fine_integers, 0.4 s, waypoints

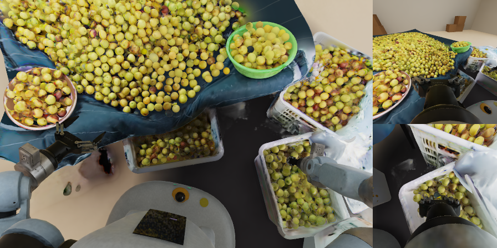R 388 -466 208, 21 1 -98, 0 -100 -1, 32. L 301 316 573, 78 -25 -58, -30 -95 0, 104. Camera 175 -23 1357, 24 5 -97, 21 -98 0
38786,-46637,20823,-31181,80,-3264,3217,30107,31570,57266,26429,-4111,13604,10360

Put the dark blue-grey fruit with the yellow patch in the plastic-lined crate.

38624,-46361,22008,-31203,87,-3260,4717,30107,31571,57266,26429,-4111,13604,10360
